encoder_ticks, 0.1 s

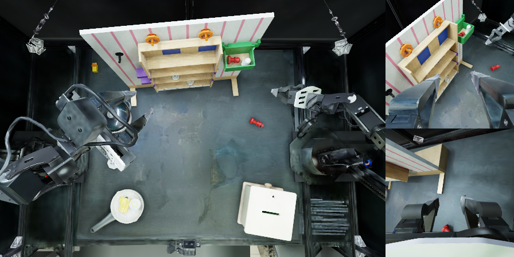R joints -77 -30 64 -123 -38 -33, 217 -305 120, 33 61 -72, 21 -80 -57, 35. L joints -7 -20 3 51 65 -53, 106 92 432, 62 -65 -43, -74 -68 -4, 39. Camera 15 -2 855, 11 -1 -99, 0 -100 1
1170,1708,2773,645,1611,1673,35,1969,1820,2086,2623,2782,1450,39

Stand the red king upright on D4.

1160,1734,2746,568,1558,1619,36,1982,1814,2020,2541,2779,1549,39
